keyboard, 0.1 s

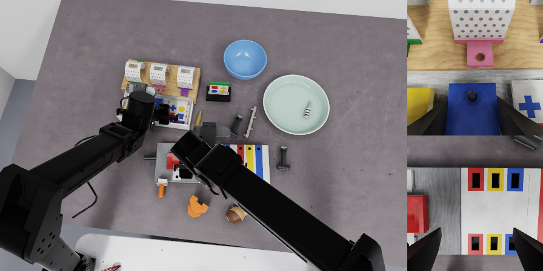R 18 692 141, 1 97 26, 100 0 -2, 72. L -147 736 335, 10 71 70, 99 -1 -14, 44. Camera 763, 0 95 31, 100 0 0

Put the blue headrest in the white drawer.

R> x1 L> z13
